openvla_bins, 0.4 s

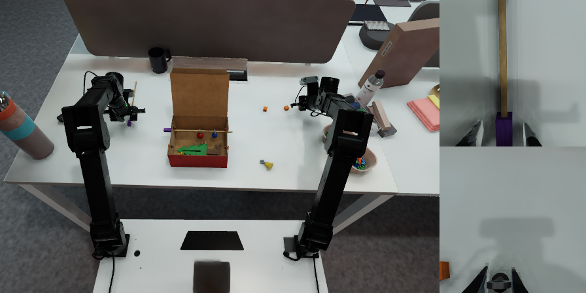R 355 -189 1115, -15 -19 97, 98 -14 12, 17. L -374 -104 1069, -4 36 93, 100 -3 5, 31. Camera 871, 3 -54 -84

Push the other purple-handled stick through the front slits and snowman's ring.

128 128 128 128 128 128 33 127 128 127 128 128 128 0
